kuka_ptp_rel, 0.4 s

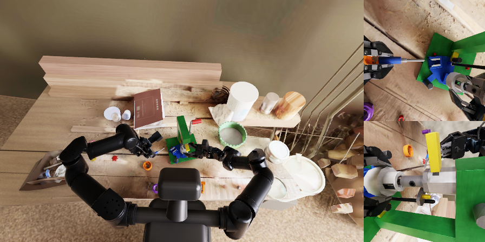R joints 108 -140 -55 -81 -71 -36 21, 458 -35 94, 23 94 -26, 97 -24 -1, 56. L joints -83 58 -90 -116 98 66 15, 395 172 138, 19 -27 -94, -79 -61 1, 15. Camera -110 -7 1276, 56 0 -83, 4 -100 2

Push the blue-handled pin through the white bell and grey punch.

R: GRIP(41.8)
L: PTP_REL {A1 -0.84, A2 -8.06, A3 1.98, A4 2.49, A5 -11.16, A6 2.90, A7 -12.86}
L: GRIP(0.0)
